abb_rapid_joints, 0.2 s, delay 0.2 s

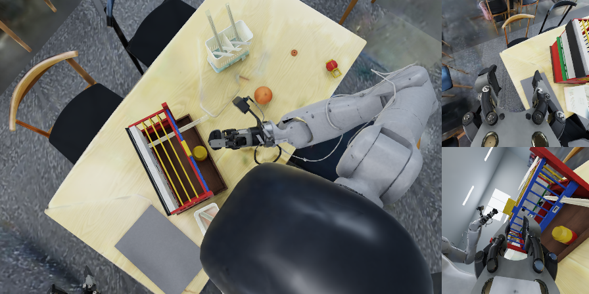R joints -91 -26 41 -109 0 -33 -24, 323 -130 200, 70 71 9, 38 -27 -89, 25. L joints 119 -52 -126 -129 32 -21 -43, 378 354 299, 80 -34 -50, -39 -92 0, 69. Camera 196 -3 1179, 10 -13 -99, -80 -60 0
T_ROB_R: MoveAbsJ [-90.6,-26.1,41.0,-109.1,0.5,-33.5,-23.9], vmax, fine, tool0;
T_ROB_R: g_MoveTo 25.3;
T_ROB_L: MoveAbsJ [118.9,-51.6,-126.4,-128.6,32.4,-21.4,-43.3], vmax, fine, tool0;
T_ROB_L: g_MoveTo 69.3;

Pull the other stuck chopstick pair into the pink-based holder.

T_ROB_R: MoveAbsJ [-93.4,-33.8,41.8,-101.6,11.3,-36.9,-26.1], vmax, fine, tool0;
T_ROB_R: g_MoveTo 26.1;
T_ROB_L: g_MoveTo 69.5;
